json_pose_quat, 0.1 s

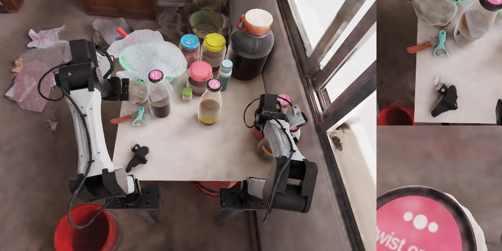R 229 -380 248, 14 -77 -62, -97 -23 6, 98. L 275 268 428, 49 1 -87, 2 -100 0, 98. Camera -175 32 1038, 48 -2 -88, 0 -100 2
{"right": {"position": [0.229, -0.380, 0.248], "rotation": [0.294, 0.714, -0.547, 0.324], "gripper": 0.098}, "left": {"position": [0.275, 0.268, 0.428], "rotation": [0.003, -0.967, -0.008, -0.254], "gripper": 0.098}}

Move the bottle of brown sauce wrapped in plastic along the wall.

{"right": {"position": [0.249, -0.389, 0.242], "rotation": [0.265, 0.719, -0.543, 0.344], "gripper": 0.084}}
